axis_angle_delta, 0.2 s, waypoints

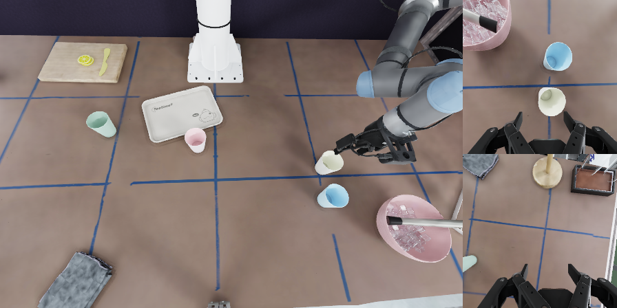R 502 -798 221, 1 -4 -100, 12 -99 4, 88. L 560 442 121, 0 -14 -99, -2 -99 14, 88. Camera 807 3 704, -40 7 -91, 6 100 5

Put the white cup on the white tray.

right position: -0.2 0.6 -0.1
left position: 0.6 0.1 -1.4; rotation: 0.22 0.97 -0.11 0.1; gripper: 4.8
